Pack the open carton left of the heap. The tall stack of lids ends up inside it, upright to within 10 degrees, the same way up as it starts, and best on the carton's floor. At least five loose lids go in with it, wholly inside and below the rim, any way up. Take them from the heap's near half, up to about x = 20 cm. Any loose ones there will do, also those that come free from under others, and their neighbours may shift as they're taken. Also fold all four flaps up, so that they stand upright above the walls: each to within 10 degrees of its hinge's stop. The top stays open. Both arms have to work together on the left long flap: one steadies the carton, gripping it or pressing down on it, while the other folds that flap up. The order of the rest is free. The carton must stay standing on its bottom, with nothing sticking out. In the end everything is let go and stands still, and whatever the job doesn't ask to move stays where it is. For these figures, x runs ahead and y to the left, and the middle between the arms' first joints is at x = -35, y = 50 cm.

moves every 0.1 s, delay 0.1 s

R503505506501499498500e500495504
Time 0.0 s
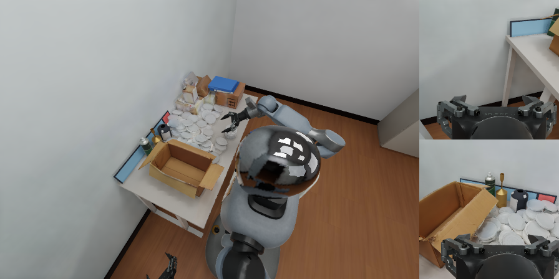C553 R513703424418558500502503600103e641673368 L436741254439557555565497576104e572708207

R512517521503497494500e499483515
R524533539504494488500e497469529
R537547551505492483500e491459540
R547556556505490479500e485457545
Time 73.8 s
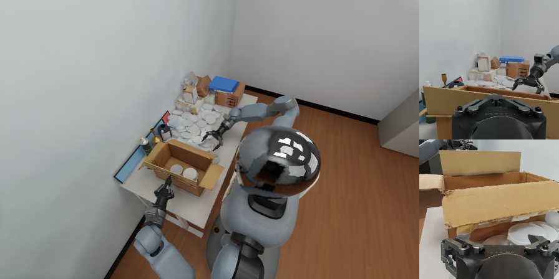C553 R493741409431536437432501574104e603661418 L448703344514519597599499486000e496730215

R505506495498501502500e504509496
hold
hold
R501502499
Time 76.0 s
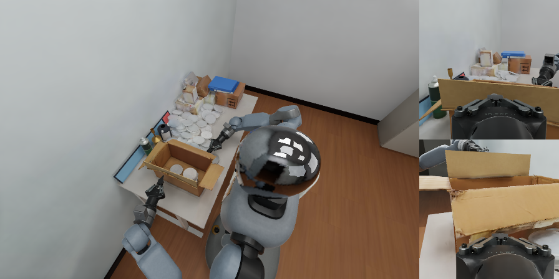C553 R490743395430531436433501574000e610671412 L436709345517522596598500483000e484725213

R500491500 L490507500498501499500
R502488505 L489508501
R502486508 L486509501e487492497
R502489507e505500496 L489509500499500500500e489492495
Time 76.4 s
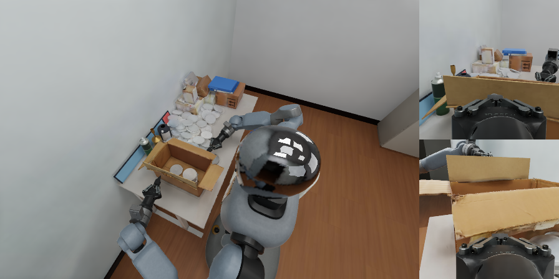C553 R490740396430531436433501574000e610669412 L432711346518523596598499482000e480724214

R502489506e506501496 L489509500498500500500
R502487506 L489509502498501500500
R502485506 L488509502
R502487504 L489508501
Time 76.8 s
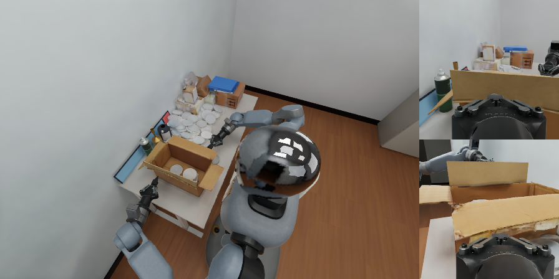C553 R491735398430532436433501574000e612669411 L428714346519525595598499481000e476721214

R501487503 L490509502498501499500
R501486502 L490510503e488493502
R500484501 L489509503e489493501
R500486501 L489510501498500500500
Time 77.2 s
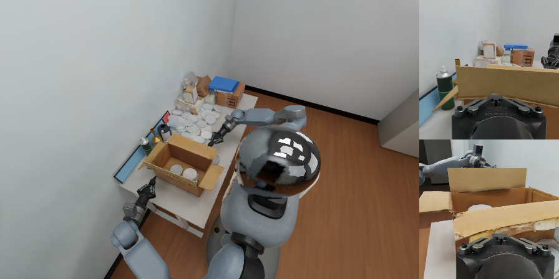C553 R492730400430532436433501574000e614669409 L424717348520526594598499480000e473720215

R499486499 L489509502
R499486497 L490509503499501500500
R499485496 L490511503
R499487496 L490510502499501500500
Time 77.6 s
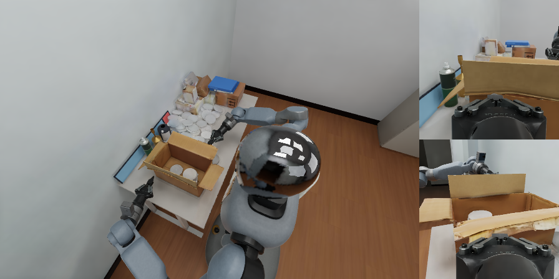C553 R492724399430531436433501574000e616670407 L420720349521527594598499479000e470718217

R498487496 L491510503
R498486495 L491509504498500500500
R498485495 L490510504
R499487495 L491508503499501499500
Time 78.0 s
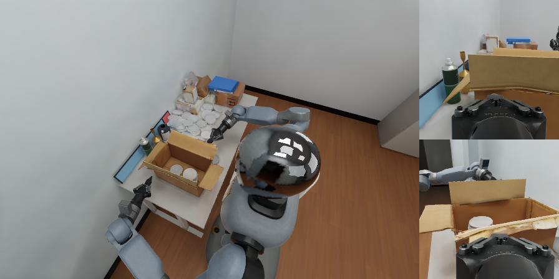C553 R491720398430531436433501574000e618670406 L417723350521529593598499478000e467718219

R498489493 L491510502
R497489491e503495499 L490511503498501500500
R496488491e502494499 L490511503
R496490491 L491508503
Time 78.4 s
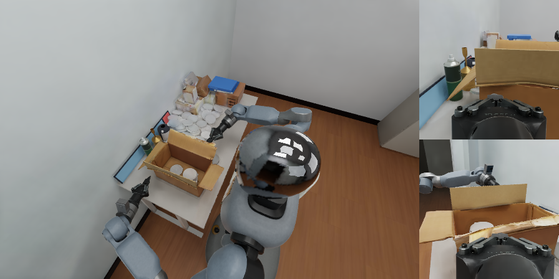C553 R490715395430531436433501574000e619670405 L413726352522531593597499477000e464717223

R495491490 L491510502498500499500
R495491489 L491510503
R495491488 L489510504499501500500
R496494490 L491510503
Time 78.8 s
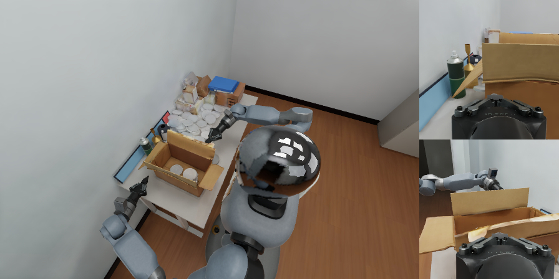C553 R488711392430531436433501574000e619669405 L410729354523532592597499476000e462716226

R497496490 L491510502498501500500
R497497491 L491510503
R496497491 L490509504
R497497493 L492510502
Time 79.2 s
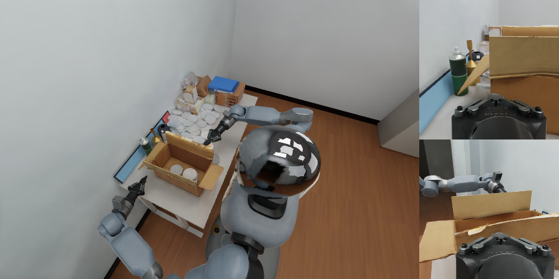C553 R486710388430531436433501574000e620669404 L406732355524533591597500475000e459714230

R501498497 L492509501498500499500
R504499502 L493508502e491493504
R505500504 L493506502
R505501505 L493508500499501500500
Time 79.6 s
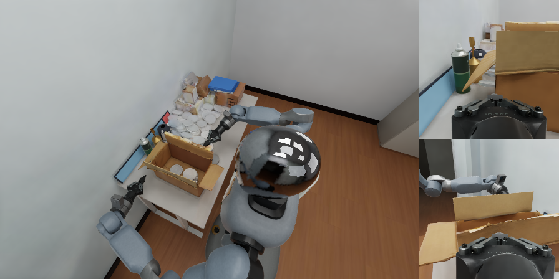C553 R487709387430531436433501574000e620670404 L403735357525534591597499474000e457713232

R505500504 L494507501
R504500504 L495506502
R503500503 L496505500
R503500503 L496504500
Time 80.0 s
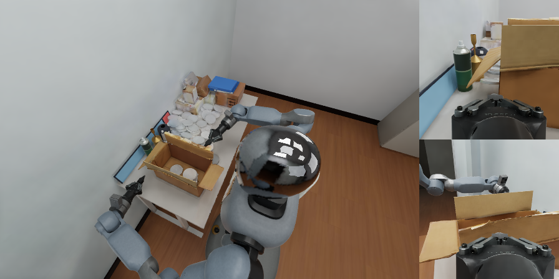C553 R489709388430531436433501574000e621670403 L401737358525535590596499474000e455712234

R503499503 L497504500499500500500
R503500503 L497505500e494494500
R503500503 L497505501e494493501
R503500503 L495506499498500500500
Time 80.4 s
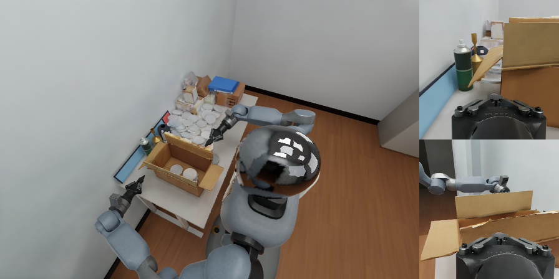C553 R490709389430531436433501574000e622670402 L400738358525535590596499473000e454710235

R503500504 L495505500
R503500504 L495504501
R503500503 L497505500
R503500503 L496505500
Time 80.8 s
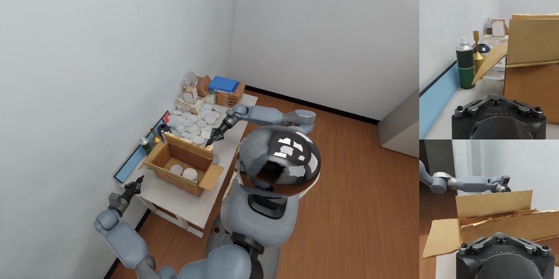C553 R491709390430531436433501574000e622671401 L398739359525536590596499473000e452709236

R503500503 L496505500
R502499503 L498504500
R501499502 L499503499
Le496495499
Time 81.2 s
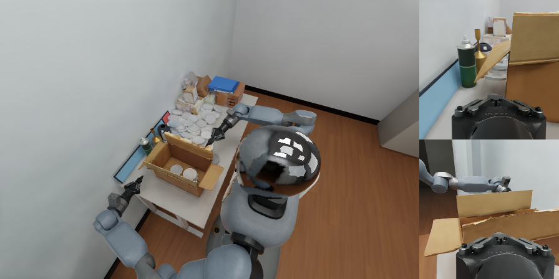C553 R492709390430531436433501574000e623671401 L397740359525536590596499473000e452709237

Le496495499
L498502498
L499501498
L500501499
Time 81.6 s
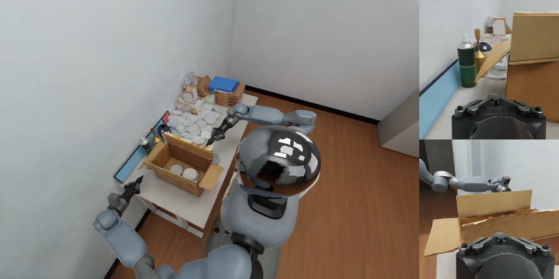C553 R492709391430531436433501574000e623671401 L397740359525537590596499473000e451708237

hold
hold
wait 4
R506512496500502500500e507501491
R523538483499506501500e523500472
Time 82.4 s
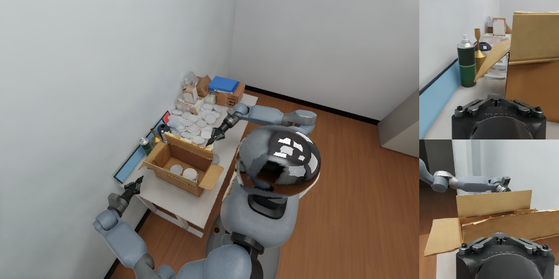C553 R492710391429531437433500574000e624670398 L397741359526537590596499473000e451708237

R542559464497511501500e539494449
R553556450496513501500e544484436
R548534448496512502500e537476438
R531514463497509502500e522479457
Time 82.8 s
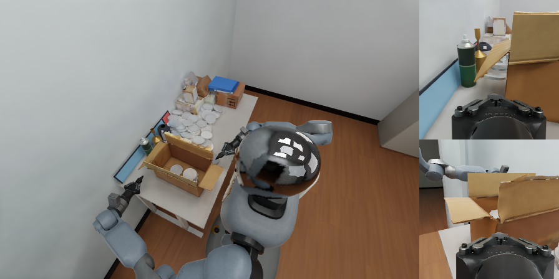C553 R507728380420529447444499583000e636668382 L397741359526537590596499473000e451708237

R512503483498503501500e509490482
R502499495
R499499499
hold
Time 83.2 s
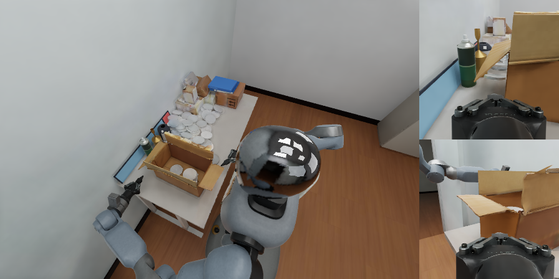C553 R515732371416526452451501587000e642663372 L397741359525537590596499473000e451708237

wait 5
R497500494 L502500506500501500500
R495499489 L503500512
R494498485 L506499515
R494499486 L505500514
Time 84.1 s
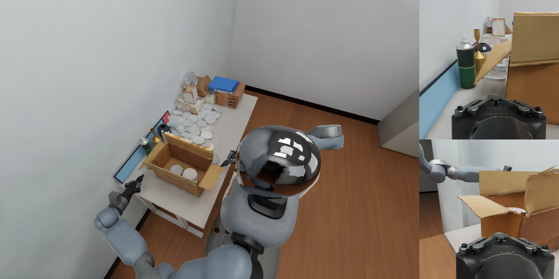C553 R513732369416526452451501587000e642664372 L398741361526536589596499472000e451708239

R493498486 L504499514
R493498486 L505498515
R493498486 L504499514
R494499487 L504500514499501500500
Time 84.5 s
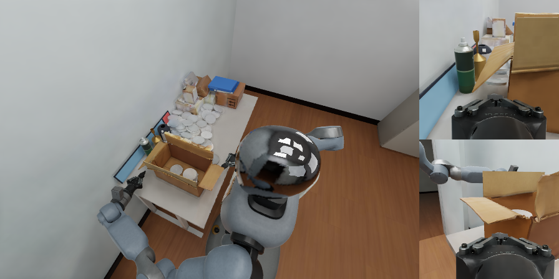C553 R510732363416526452451501587000e642664370 L399740367526536589596499472000e450708242

R497494490 L499496511
R500489492 L493492507
R502487494 L491490505
R502488494 L493491506
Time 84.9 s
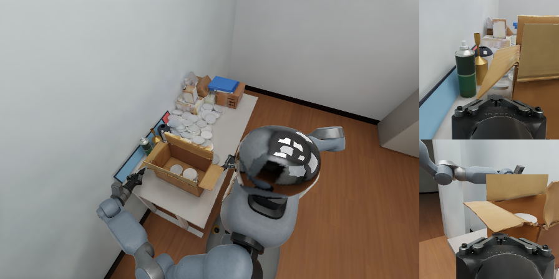C553 R509729359416526452450501587000e643664369 L398738371527537589596499472000e449706246

R501488497 L495490505
R500486499 L495489503
R500485499 L495487503
R501486499 L496487504
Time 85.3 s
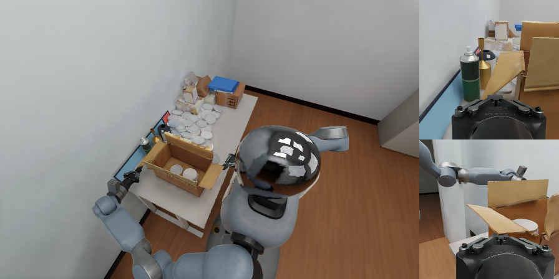C553 R510724358416526452451501587000e644660367 L395733373527537589596499472000e447703248

R499486500 L498487503
R496486501 L500486502
R495486501 L501484501
R496487501 L501482501e495492495
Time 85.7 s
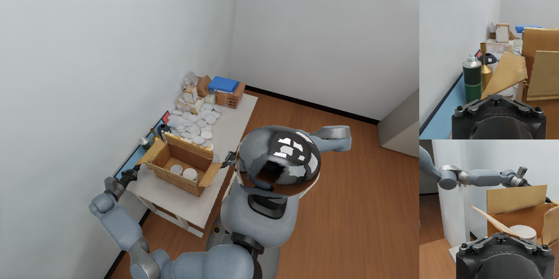C553 R509718359416526452451501587000e644658366 L394729373527538589596498472000e445701249

R495488502 L503483500e495493493
R493489503 L504485499
R491490503 L506485500
R491490503 L506485500
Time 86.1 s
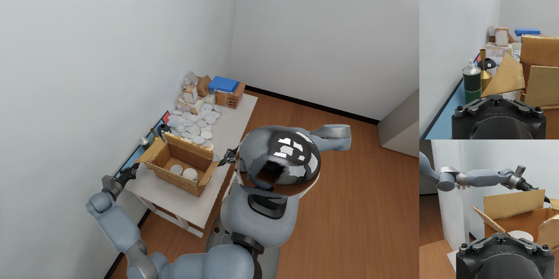C553 R506714360416526452451501587000e644658367 L395723373527538589596498472000e444699246

R490491504 L507485499
R489492505 L509486498
R488493505 L511487497
R488494505 L511488497
